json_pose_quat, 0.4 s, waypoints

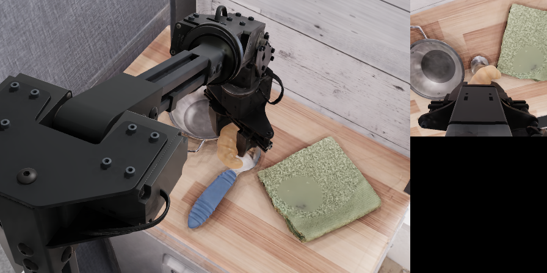R 299 58 63, 0 -1 -100, -25 -97 1, 31. Camera -12 -121 599, 45 32 -83, 58 -82 0
{"arm": {"position": [0.299, 0.058, 0.063], "rotation": [0.004, 0.992, -0.126, -0.001], "gripper": 0.031}}

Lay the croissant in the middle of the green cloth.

{"arm": {"position": [0.313, 0.006, 0.058], "rotation": [0.001, 0.990, -0.138, 0.007], "gripper": 0.024}}
